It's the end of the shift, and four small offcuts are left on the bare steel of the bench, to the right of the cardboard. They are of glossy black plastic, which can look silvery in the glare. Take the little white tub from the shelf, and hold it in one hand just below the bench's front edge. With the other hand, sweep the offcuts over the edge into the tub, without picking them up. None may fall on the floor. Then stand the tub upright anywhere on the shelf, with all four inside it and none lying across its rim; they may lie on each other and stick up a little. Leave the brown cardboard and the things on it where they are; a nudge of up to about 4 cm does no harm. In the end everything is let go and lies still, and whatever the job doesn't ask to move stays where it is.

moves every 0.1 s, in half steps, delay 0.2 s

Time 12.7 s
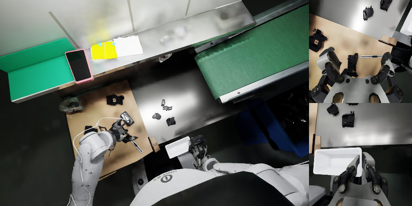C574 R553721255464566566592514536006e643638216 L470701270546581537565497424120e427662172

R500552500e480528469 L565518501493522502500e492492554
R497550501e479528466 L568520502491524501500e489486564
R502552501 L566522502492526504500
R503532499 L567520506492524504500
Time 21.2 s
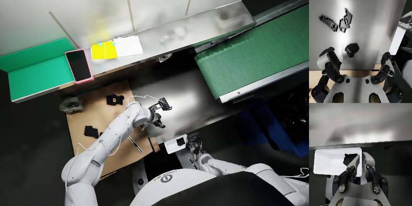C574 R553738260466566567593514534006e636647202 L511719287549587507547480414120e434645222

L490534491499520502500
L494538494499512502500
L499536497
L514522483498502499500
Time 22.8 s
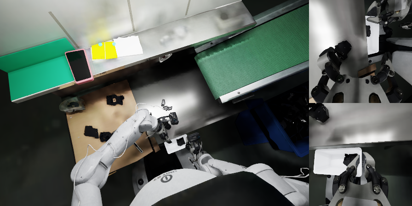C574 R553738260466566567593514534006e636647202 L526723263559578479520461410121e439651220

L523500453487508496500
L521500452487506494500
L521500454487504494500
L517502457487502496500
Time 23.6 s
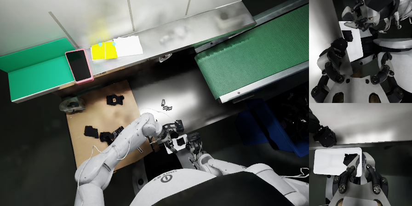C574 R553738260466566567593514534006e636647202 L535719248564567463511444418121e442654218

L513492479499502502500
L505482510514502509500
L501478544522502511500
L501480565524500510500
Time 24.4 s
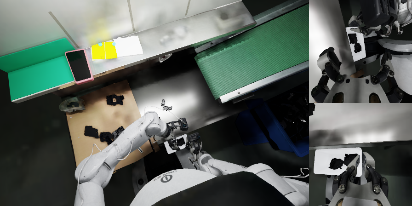C574 R554738260466566567593514534006e636647202 L537716255560575472514456411121e443651221

R519500506 L503504551511498504500
R521500507e508488496 L503504551511498504500e524498510
R527500508 L501506563515498505500
R534500513 L505506573516496503500
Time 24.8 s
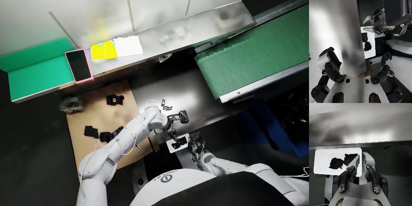C574 R557737261466566567593514534006e638645202 L537717268557580482517466407121e447649225

R525500508 L502504549512498502500
R523500507 L501504551511498504500
R523502507 L502506561515498505500
R524502510 L503506566515498505500
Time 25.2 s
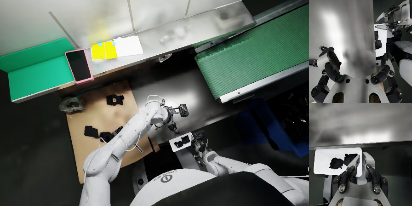C574 R562737263466566567593514534006e639642203 L536718280556583491520476405121e452647228

R519502506 L500506548511498504500
R511502504 L501506538509500505500
R506502500 L500504534507500504500
L503502530506500502500
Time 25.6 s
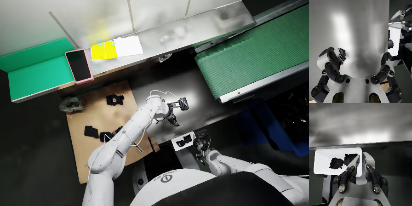C574 R565737264466566567593514534006e641640204 L536719292554584500522486403121e457645231

L501504523506500502500
L501504517506500502500
L502502515
L502502513503500503500
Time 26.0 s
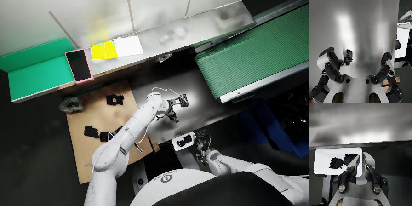C574 R566737264466566567593514534006e641640204 L536720298552585504523491403121e460643233

L502502513
L503502511504500501500
L501502511
L501502504e502488507
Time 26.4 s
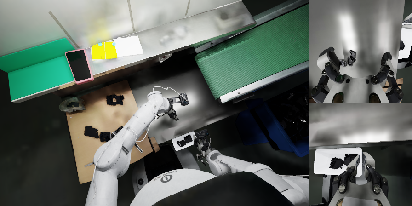C574 R566737264466566567593514534006e641640204 L536720301551585506523493403121e462641234

Le500490506
hold
hold
hold
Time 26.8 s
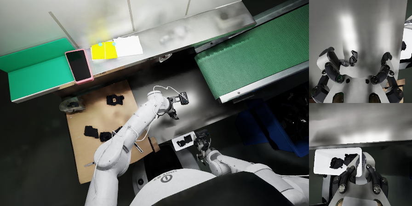C574 R566737264466566567593514534006e641640204 L536720302552585507523494403121e463640235

hold
hold
hold
hold
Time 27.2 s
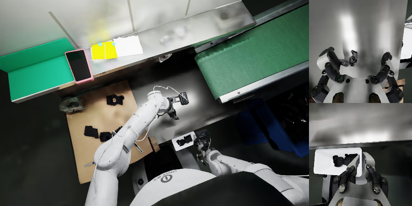C574 R566737264466566567593514534006e641640204 L536720302551586507523494403121e463640235

hold
L506518500501500498500
L510538501
L508546496
L502542494
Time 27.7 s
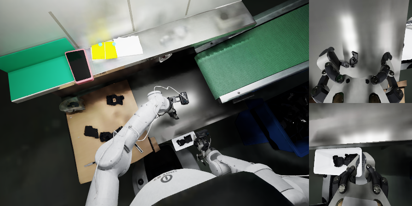C574 R566737264466566567593514534006e641640204 L537722302552585508523495403121e465640235

L488526492499504502500
L476512488498508506500
L464506487497512510500
L458504487496516513500
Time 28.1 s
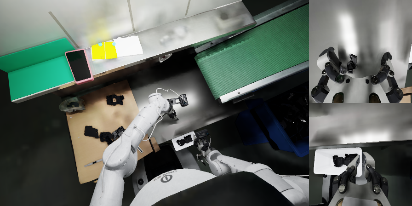C574 R566737264466566567593514534006e641640204 L537728301551586507521495402121e470640235

L461504490498516512500
L466504494499512510500
L487502481498506506500
L503500471
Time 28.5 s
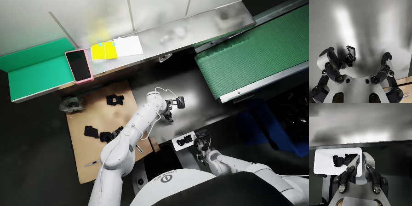C574 R566737264466566567593514534006e641640204 L530729299545589500512494401121e468639236

L522494450491502495500e466506496
L530492436483502493500e474504496
L525492434483504495500
L527490433481502492500
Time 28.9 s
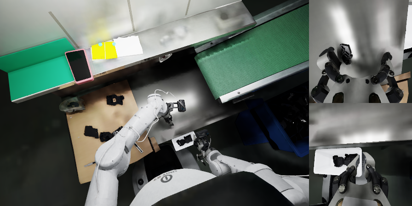C574 R566737264466566567593514534006e641640204 L531728292545589495510489401121e463640235

L523492446485502493500
L523490446483502493500
L526488437480502492500
L522492448483502493500
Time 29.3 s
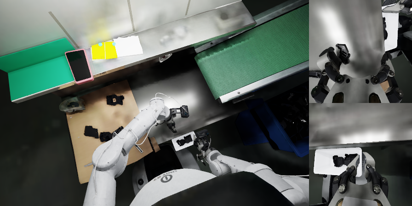C574 R566737264466566567593514534006e641640204 L536727280548586484508478403121e460642234

L522490448481502492500
L525486439476502490500
L522490448481502492500
L522490448481500492500
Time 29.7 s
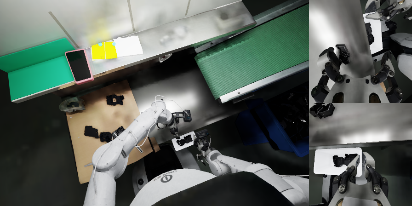C574 R566737264466566567593514534006e641640204 L541724269552580472505464407121e459644232

L528486437476500490500
L519490452480500492500
L518490455481500492500
L522488450478500491500
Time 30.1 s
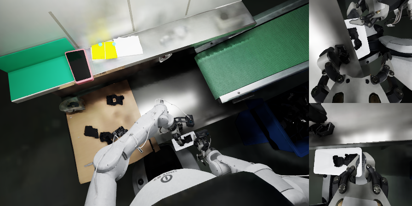C574 R566737264466566567593514534006e641640204 L545722258556572460502451413121e460647230

L523490446478500491500
L521490452477500493500
L503484482494500498500
L490476512513500504500
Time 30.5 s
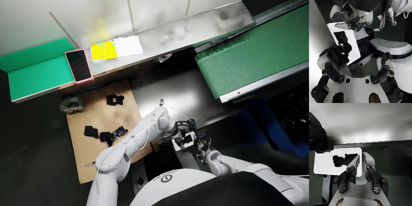C574 R566737264466566567593514534006e641640204 L549719249560562450499438421121e460649228

L473474540523498507500
L468474557524494510500
L472482550519492508500
L474490551515490505500
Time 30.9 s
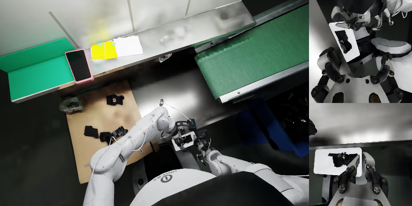C574 R566737264466566567593514534006e641640204 L546716252558569456503445417121e456647229

L469502560513488506500
L464504568512484508500
L476502545509490505500
L476504545509490505500
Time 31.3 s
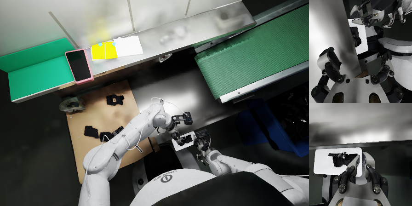C574 R566737264466566567593514534006e641640204 L541715263557576468512454412121e451645230

L470506558511486505500
L462506570513484506500
L474502544507490504500
L476502545507490504500
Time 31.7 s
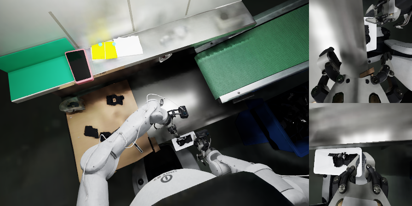C574 R566737264466566567593514534006e641640204 L535716273556580479521461410121e450643231

L470504558510486507500
L464506570512484508500
L480502544509490505500e503502499
L478502543509490505500e504504499
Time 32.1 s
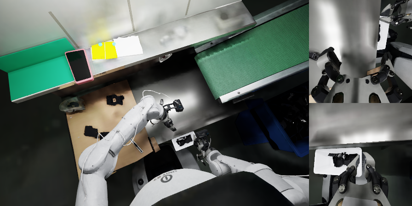C574 R566737264466566567593514534006e641640204 L529718284554584489530468410121e449641232

L478502552510488503500
L472504556509486505500
L478502543507490504500
L482502536507492504500
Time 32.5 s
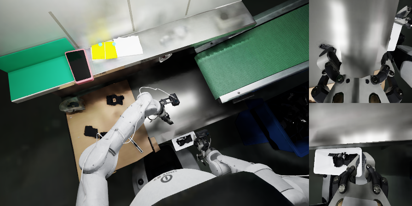C574 R566737264466566567593514534006e641640204 L524719294551586498539476411121e450641233

L484502533508492502500
L487500529506494502500
L489500522503494503500
L490500518
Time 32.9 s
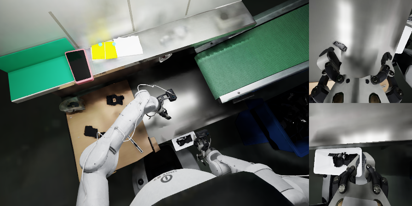C574 R566737264466566567593514534006e641640204 L520719301548588506544481412121e451640234

L493500515504498501500
L493500517504496501500
L493500515
L494500513502498501500
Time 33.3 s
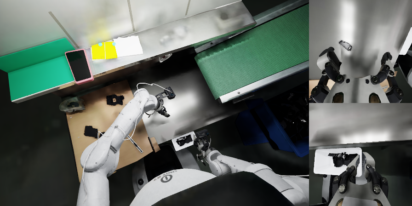C574 R566737264466566567593514534006e641640204 L518720304546588509547484413121e452639234

L496500511504498501500
L498500508
hold
hold
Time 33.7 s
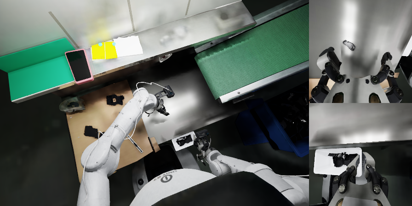C574 R566737264466566567593514534006e641640204 L517720307545588511549486414121e452639235

hold
R505500504 L507508504503500503500
R509500505497498501496 L516518509508500509500
R509500505 L520532508508500509500
R506500502 L519542506506500506500
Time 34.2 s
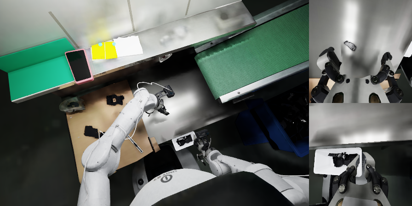C574 R566737264465566566593515534006e641640204 L518721308544589513549489414121e454639235

L506544500
L501536496
L511520485
L525508474496500499500
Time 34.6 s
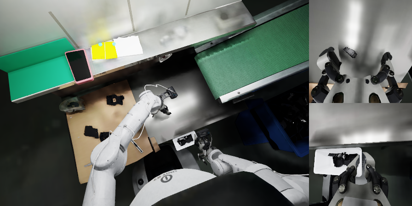C574 R567737265465567566593515534006e642639205 L520727310540590517550494413121e460640235

L540498458494508494500
L545496449492512491500
L548496439488516490500
L547496435486520490500
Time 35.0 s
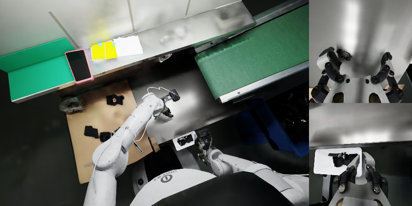C574 R567737265465567566593515534006e642639205 L526728305542589514547491412121e461641234

L537498447490516493500
L537498442488514492500
L539496435486518491500
L533498441488516492500
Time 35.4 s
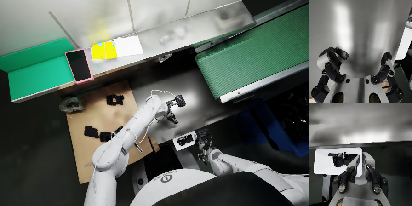C574 R567737265465567566593515534006e642639205 L534727294549587503536483408121e461642233

L531498440485516493500e512516489
L534496431481518492500e516516488
L531498440484514491500
L526498443485508493500
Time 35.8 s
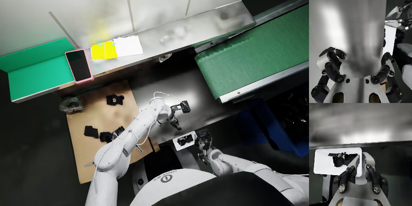C574 R567738265465567566593515534006e642639205 L541725283553584488523473407121e462644232

L528498435481504492500
L527500439483504493500
L525500441483502493500
L527498433480502492500
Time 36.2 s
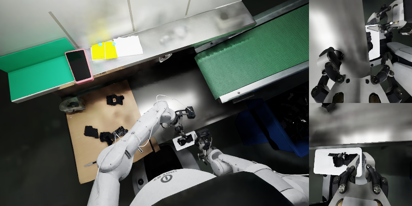C574 R567738265465567566593515534006e642639205 L548722272558578477515462409121e464646230

L523500440481500494500
L522502442481500494500
L527500433477500493500
L517504451485500495500
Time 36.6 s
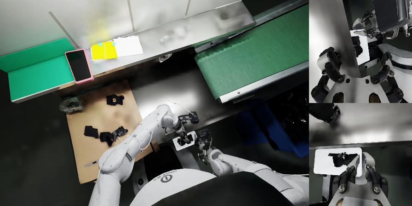C574 R567738265465567566593515534006e642639205 L554720262562571467512450414121e464649228

L500500500500500500500
L500500500500500500500
L498496508
L502500494
